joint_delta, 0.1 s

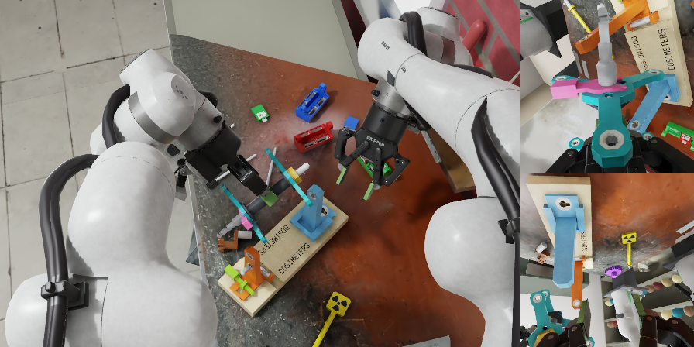R joints -20 23 7 -100 19 88 33, 506 -251 216, -43 48 -76, -76 -65 2, 54. L joints -16 34 1 -86 -42 89 -107, 526 -89 217, -54 -54 -64, 74 5 -67, 22. Camera 2 62 1208, 50 -13 -86, -25 -97 0

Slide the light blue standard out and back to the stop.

R508526500556502487523501 L476474509472516529462478
